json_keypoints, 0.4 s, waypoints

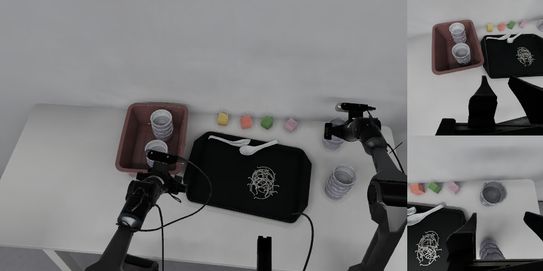R 490 -311 151, 51 -2 -86, -3 -100 0, 99. L 256 243 207, 64 -16 -75, -24 -97 0, 49. Camera -322 98 1237, 58 4 -81, 7 -100 0
{"right": {"points": [428.7, -309.2, 254.1, 491.9, -251.7, 151.0, 488.0, -370.3, 150.8]}, "left": {"points": [179.3, 261.9, 297.2, 247.5, 208.9, 207.0, 264.5, 276.2, 207.0]}}

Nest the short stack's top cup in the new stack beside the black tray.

{"right": {"points": [486.6, -315.9, 237.4, 549.8, -258.1, 134.5, 546.2, -377.0, 134.2]}, "left": {"points": [179.4, 261.8, 297.3, 247.5, 208.4, 207.1, 264.7, 276.5, 207.1]}}
